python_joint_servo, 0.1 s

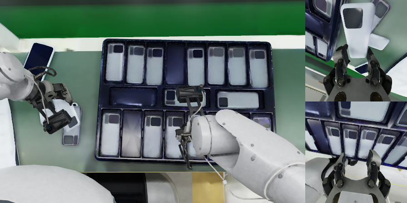R joints -15 3 -11 -138 2 38 46, 219 -282 107, 11 14 -98, 10 -99 -13, 67. L joints -14 -55 39 -108 83 -39 -4, 313 105 87, -5 -25 -97, -47 86 -19, 52. Camera 151 -196 900, 19 3 -98, 0 -100 -3
right.servo_j([-0.266, 0.051, -0.198, -2.401, 0.035, 0.660, 0.806])
right.gripper.move(0.067)
left.servo_j([-0.240, -0.963, 0.689, -1.889, 1.441, -0.684, -0.074])
left.gripper.move(0.052)

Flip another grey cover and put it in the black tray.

right.servo_j([-0.259, 0.080, -0.193, -2.412, 0.026, 0.560, 0.756])
right.gripper.move(0.068)
left.servo_j([-0.242, -0.991, 0.667, -1.815, 1.374, -0.649, 0.017])
left.gripper.move(0.042)
